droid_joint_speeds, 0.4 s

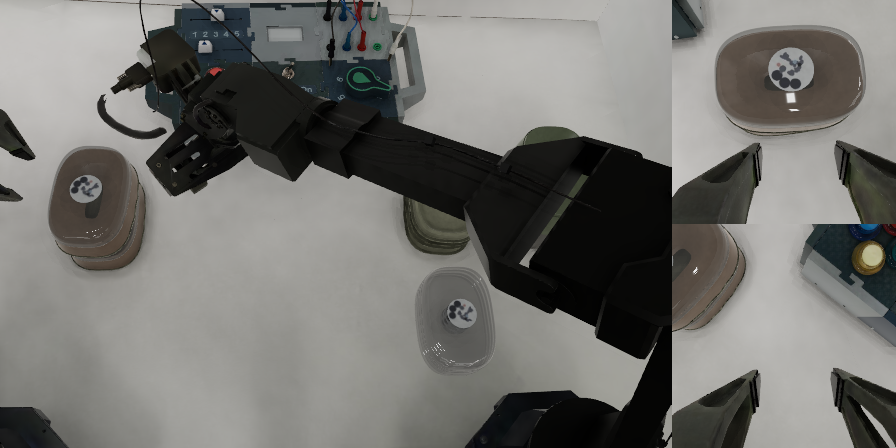R joints 49 23 3 -6 46 11, 344 75 160, 25 19 -95, 65 -76 2, 47. L joints 20 19 22 -33 70 133, 343 307 128, -7 -55 -83, -99 10 1, 48. Camera 4 -2 767, 39 -9 -92, -4 -100 8

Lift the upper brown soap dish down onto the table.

[-0.08, 0.29, -0.24, 1.20, -0.23, -2.26, 0.30, 0.00, -0.01, 0.00, 0.00, -0.01, 0.00, 0.27]
